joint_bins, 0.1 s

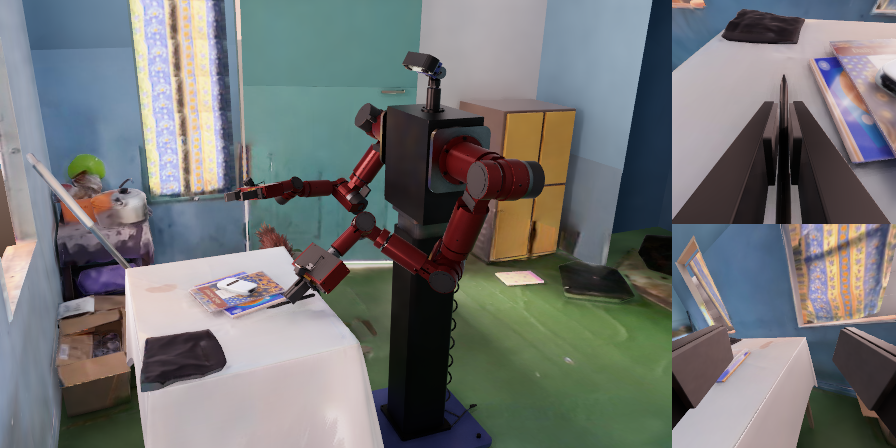R joints 122 -78 62 75 -115 7 -26, 574 -253 153, 88 47 6, 47 -85 -25, 78. L joints -95 -110 130 -105 52 79 -40, 544 298 46, 80 17 -57, 21 -98 0, 7. Camera 901 1617 740, -32 -88 -34, -94 34 0

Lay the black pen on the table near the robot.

128 128 128 128 128 128 128 255 127 127 129 126 128 131 130 0
